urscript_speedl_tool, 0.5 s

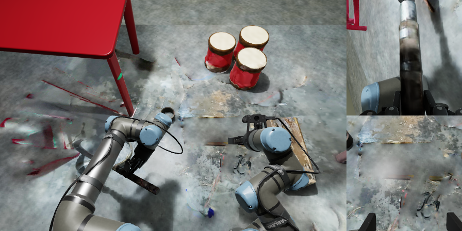R 285 879 383, -1 91 41, 100 0 2, 87. L -217 1012 279, -55 63 -55, 46 78 42, 32. Camera 1260, -1 87 50, 100 1 0

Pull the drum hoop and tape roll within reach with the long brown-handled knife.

speedl(in_tool([-0.002, -0.242, 0.115, 0.02, -0.19, -0.06]), a=5) # right
rq_move(29) # right
speedl(in_tool([0.207, -0.053, 0.175, -0.36, 0.14, -0.14]), a=5) # left
rq_move(255) # left
